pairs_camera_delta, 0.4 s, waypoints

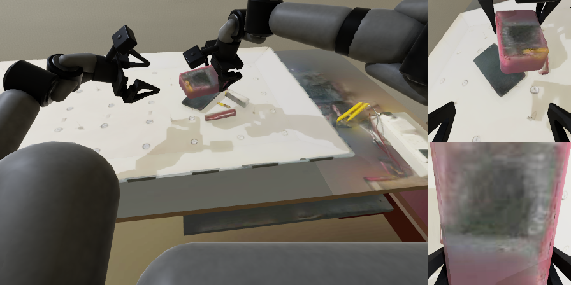R 6 -189 620, -24 47 85, -45 -83 33, 80. L -167 -172 552, 74 -6 67, 37 87 -33, 89. Base. Camera 544, 0 -70 -72

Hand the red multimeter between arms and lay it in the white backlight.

R: position x=-53 y=-8 z=+7 rotation rx=+0.6 ry=+1.4 rz=+3.7 grip=-41 | L: position x=+5 y=-1 z=+5 rotation rx=+0.2 ry=+0.0 rz=+0.0 grip=-1 | base forward=+0 left=+0 turn_left=+0.1
